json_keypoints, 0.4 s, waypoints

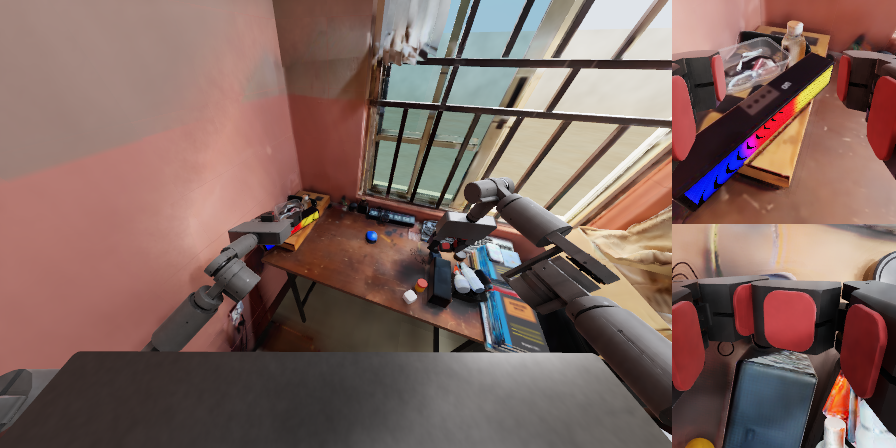R 734 -520 56, 24 -5 -97, -20 -98 0, 0. L 795 238 235, 90 -9 -43, -10 -100 1, 106. Base. Head 0 43. Camera 134 -1 795, 73 0 -68, 0 -100 0
{"right": {"points": [705.0, -513.6, 172.5, 736.1, -509.9, 56.2, 732.1, -529.5, 56.2]}, "left": {"points": [687.2, 248.6, 286.7, 789.0, 175.1, 235.6, 801.1, 300.5, 234.6]}, "base": [0.0, 0.0, 0.000], "head": [0.000, 0.749]}

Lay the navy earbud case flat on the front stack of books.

{"right": {"points": [705.3, -511.9, 172.4, 736.4, -508.0, 56.1, 732.4, -527.6, 56.1]}, "left": {"points": [687.2, 248.6, 286.5, 788.9, 174.9, 235.5, 801.1, 300.3, 234.3]}, "head": [0.000, 0.748]}
